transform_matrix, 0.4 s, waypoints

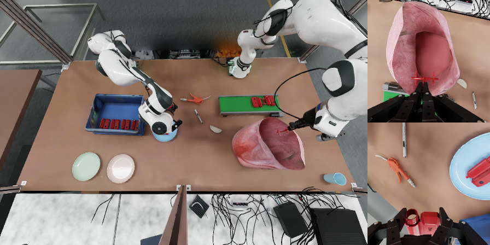R 469 -77 203, -60 4 -80, 54 -71 -45, 66. L 672 540 422, 0 0 -100, 19 -98 0, 4. Camera 869 24 1056, -34 -1 -94, 0 100 -2
right matrix: 0.588 0.541 -0.601 0.469 0.699 -0.714 0.042 -0.077 -0.406 -0.445 -0.798 0.203; gripper: 0.066
left matrix: 0.982 0.190 0.003 0.672 0.190 -0.982 -0.004 0.540 0.002 0.005 -1.000 0.422; gripper: 0.004

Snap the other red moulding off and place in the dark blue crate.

right matrix: 0.587 0.538 -0.605 0.468 0.702 -0.711 0.048 -0.076 -0.404 -0.453 -0.795 0.203; gripper: 0.026
left matrix: 0.980 0.197 0.000 0.675 0.197 -0.980 -0.001 0.540 0.000 0.001 -1.000 0.422; gripper: 0.000
